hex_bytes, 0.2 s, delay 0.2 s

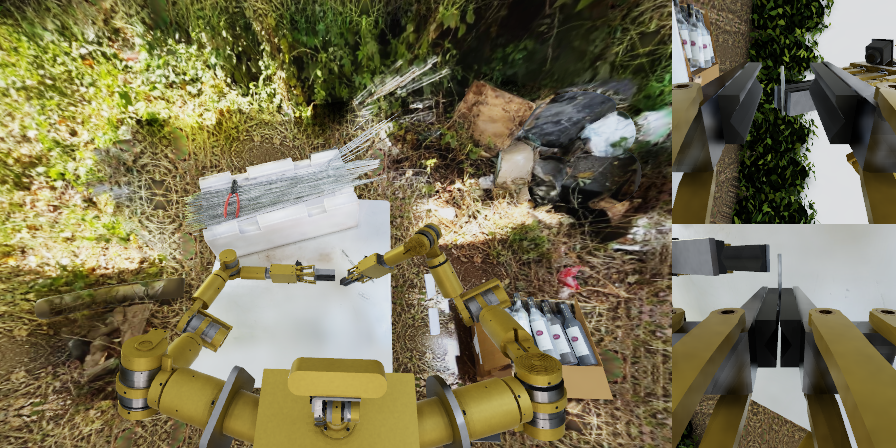R 21 1266 566, -57 82 5, 82 57 -3, 2. L -29 1275 596, 100 0 -4, 0 -100 0, 33. Camera 1462, -1 84 54, 100 1 0

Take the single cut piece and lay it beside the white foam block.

800800800800800800FFC8057EC8327EB8047FDD0F
